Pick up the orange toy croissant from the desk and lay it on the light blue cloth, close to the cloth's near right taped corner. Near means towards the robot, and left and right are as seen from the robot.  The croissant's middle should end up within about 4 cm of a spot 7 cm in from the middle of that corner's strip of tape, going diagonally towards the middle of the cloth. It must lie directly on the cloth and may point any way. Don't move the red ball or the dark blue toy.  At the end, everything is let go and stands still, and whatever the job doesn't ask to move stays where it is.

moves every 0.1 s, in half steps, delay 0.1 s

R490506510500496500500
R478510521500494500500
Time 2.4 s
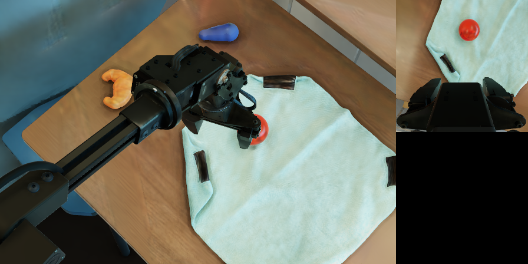C565 R510678331512599505407510535052

R455520540498486502500
R436530556497480505500
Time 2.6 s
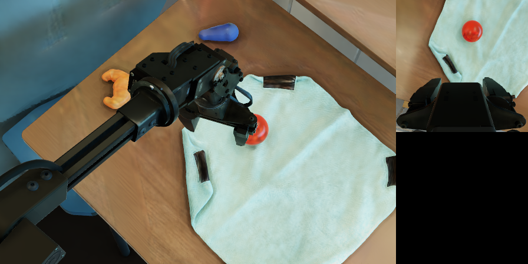C565 R508679333511599505406509533052

R421540572495474507500
R414542579497470507500
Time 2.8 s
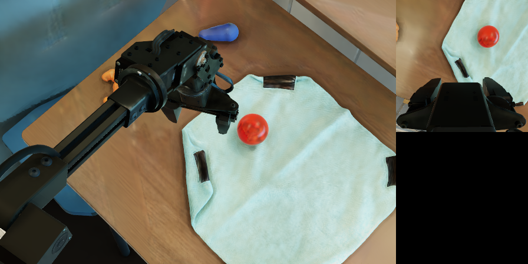C565 R502682338509600503404508526052

R410544580497468505500
R408544580497470507500
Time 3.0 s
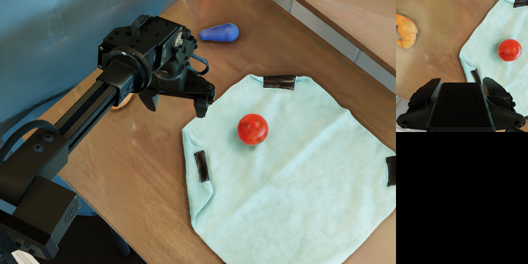C565 R495686346507600501402507516052

R415546573497474507500
R426548564497476507500
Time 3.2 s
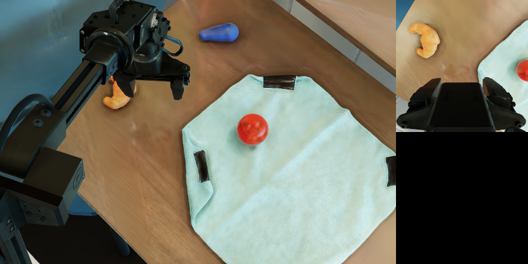C565 R487691354505600501400505506052

R441546549497480505500
R453544538499484504500
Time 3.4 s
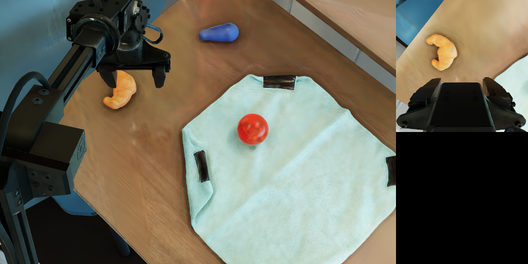C565 R481695359503600499400503499052

R466534525499488504500
R477526517500492502500
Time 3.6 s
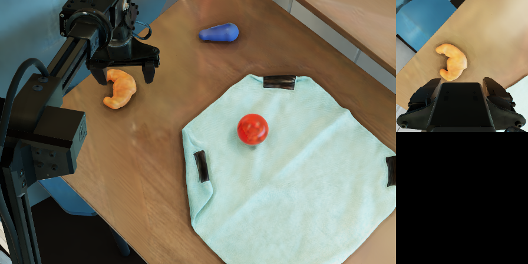C565 R477699363502600498400502495052

R488514509
R491506504
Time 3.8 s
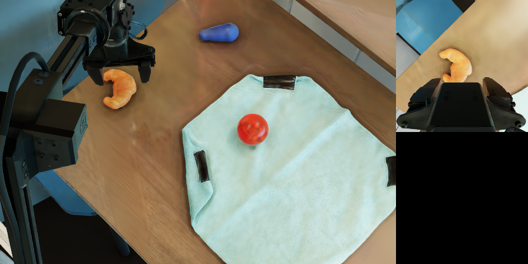C565 R476701364502600498400501493052

R493500504
R495500503
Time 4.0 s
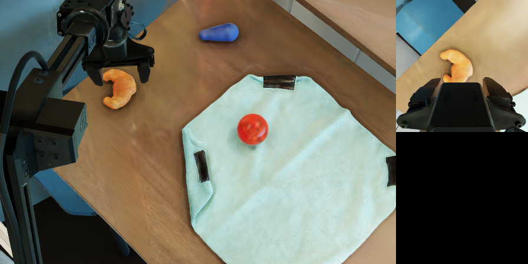C565 R476702364502600498400501492052

R495500503
R493500504
R496500501
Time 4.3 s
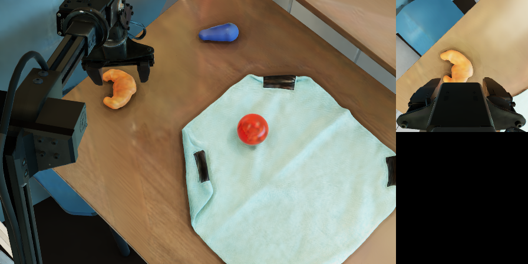C565 R476702364502600498400502492052

R498502500
hold
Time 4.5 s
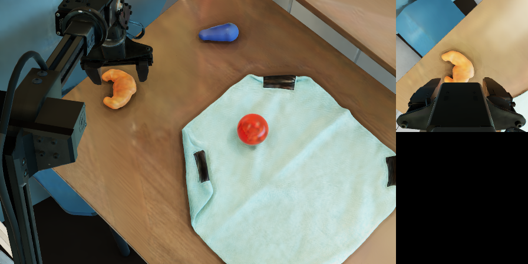C565 R475702365502600499400501492052

hold
hold
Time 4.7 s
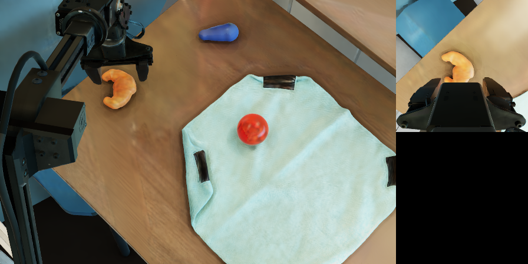C565 R475702365501600499400501492052

R498512500
R494526499
R493534497
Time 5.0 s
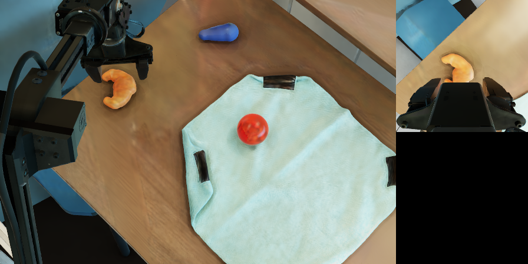C565 R475702366502600501400502492052

R494542493
R499538494
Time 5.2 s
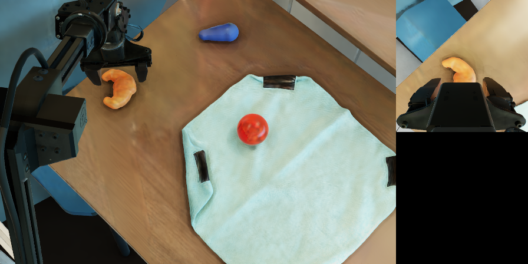C565 R475705366502600502400502491052

R499534494
R499526496
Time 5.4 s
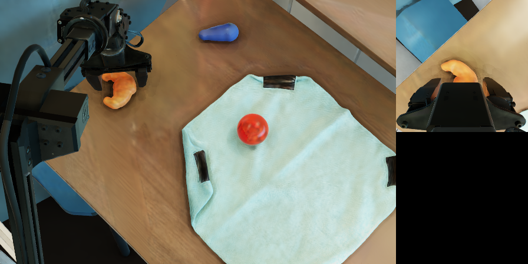C565 R474709366502600501400502491052

R499520496
R499512496498500500460
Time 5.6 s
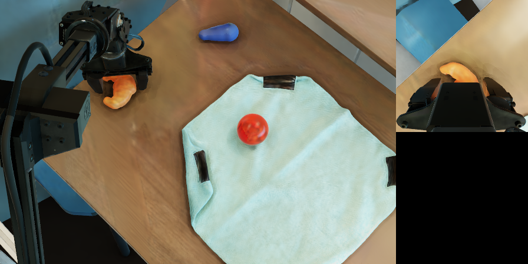C565 R474711366502600501400502491052

R501506496498500500460
R501504496498502500463
